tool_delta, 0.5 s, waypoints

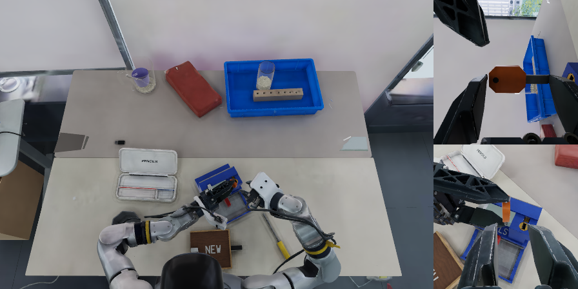R 80 826 246, -66 55 51, 61 0 79, 24. L 42 863 259, 83 1 56, 0 100 -2, 53. Camera 1039, 0 91 42, 100 0 0

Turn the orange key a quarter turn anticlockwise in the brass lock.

R500500500501500500499 L498494501502499501489
